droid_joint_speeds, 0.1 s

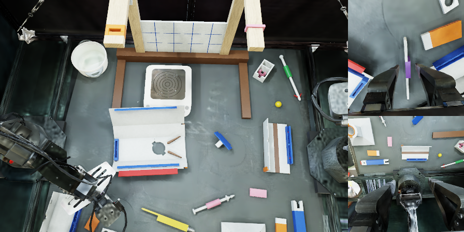R joints 1 -36 10 1 106 1, -10 -294 349, 1 16 -99, 100 1 1, 60. L joints -28 -4 49 -1 44 14, -110 248 22, -1 0 -100, -74 67 1, 32. Camera -183 23 836, 36 2 -93, 5 -100 0

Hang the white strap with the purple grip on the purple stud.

[0.00, 0.00, 0.00, 0.00, 0.00, 0.00, 0.00, -0.01, 0.02, 0.01, 0.00, -0.03, 0.00, 0.49]
